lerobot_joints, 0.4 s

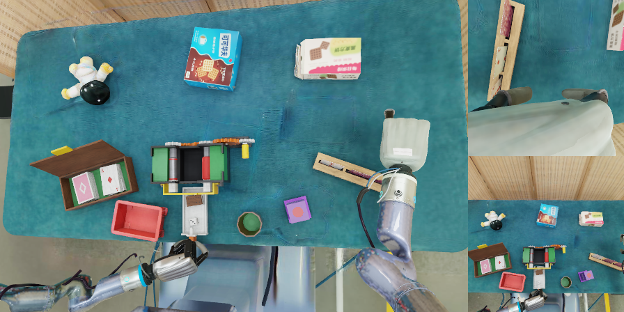R joints 43 -56 3 -96 -29 54 -34, 453 -459 158, 15 6 -99, 99 -9 14, 40, tips -6 95 118, -20 137 140, -25 92 89, -46 87 89, -60 89 72. L joints -24 -102 5 -85 122 50 86, 189 31 40, 35 -12 -93, -13 -99 8, 14, tips 22 96 107, 48 121 130, 43 85 81, 56 87 66, 71 88 55. Camera 342 -253 906, 10 19 -98, 1 -98 -19
{"right_j1.pos": 42.5, "right_j2.pos": -55.8, "right_j3.pos": 2.8, "right_j4.pos": -96.3, "right_j5.pos": -29.3, "right_j6.pos": 53.8, "right_j7.pos": -33.5, "right_grip.pos": 40, "right_thumb_x.pos": -6.3, "right_thumb_y.pos": 95.1, "right_thumb_z.pos": 117.6, "right_index_x.pos": -19.7, "right_index_y.pos": 137.0, "right_index_z.pos": 140.5, "right_middle_x.pos": -25.0, "right_middle_y.pos": 91.5, "right_middle_z.pos": 89.1, "right_ring_x.pos": -45.7, "right_ring_y.pos": 87.1, "right_ring_z.pos": 88.7, "right_little_x.pos": -59.6, "right_little_y.pos": 88.8, "right_little_z.pos": 71.6, "left_j1.pos": -23.6, "left_j2.pos": -102.3, "left_j3.pos": 5.5, "left_j4.pos": -85.1, "left_j5.pos": 122.3, "left_j6.pos": 50.2, "left_j7.pos": 86.2, "left_grip.pos": 14, "left_thumb_x.pos": 22.4, "left_thumb_y.pos": 95.7, "left_thumb_z.pos": 107.1, "left_index_x.pos": 47.6, "left_index_y.pos": 121.3, "left_index_z.pos": 130.5, "left_middle_x.pos": 43.3, "left_middle_y.pos": 85.2, "left_middle_z.pos": 81.3, "left_ring_x.pos": 55.8, "left_ring_y.pos": 87.1, "left_ring_z.pos": 66.1, "left_little_x.pos": 71.4, "left_little_y.pos": 87.6, "left_little_z.pos": 55.4}

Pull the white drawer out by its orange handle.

{"right_j1.pos": 42.5, "right_j2.pos": -55.8, "right_j3.pos": 2.8, "right_j4.pos": -96.3, "right_j5.pos": -29.3, "right_j6.pos": 53.8, "right_j7.pos": -33.5, "right_grip.pos": 45, "right_thumb_x.pos": -6.1, "right_thumb_y.pos": 95.4, "right_thumb_z.pos": 116.7, "right_index_x.pos": -19.7, "right_index_y.pos": 136.3, "right_index_z.pos": 140.4, "right_middle_x.pos": -25.0, "right_middle_y.pos": 91.5, "right_middle_z.pos": 89.1, "right_ring_x.pos": -45.8, "right_ring_y.pos": 87.1, "right_ring_z.pos": 88.7, "right_little_x.pos": -59.6, "right_little_y.pos": 88.8, "right_little_z.pos": 71.6, "left_j1.pos": -23.4, "left_j2.pos": -102.4, "left_j3.pos": 5.5, "left_j4.pos": -85.3, "left_j5.pos": 122.3, "left_j6.pos": 49.9, "left_j7.pos": 86.1, "left_grip.pos": 36, "left_thumb_x.pos": 24.5, "left_thumb_y.pos": 94.6, "left_thumb_z.pos": 111.5, "left_index_x.pos": 48.3, "left_index_y.pos": 129.6, "left_index_z.pos": 133.1, "left_middle_x.pos": 43.3, "left_middle_y.pos": 85.2, "left_middle_z.pos": 81.3, "left_ring_x.pos": 55.8, "left_ring_y.pos": 87.1, "left_ring_z.pos": 66.1, "left_little_x.pos": 71.4, "left_little_y.pos": 87.6, "left_little_z.pos": 55.4}
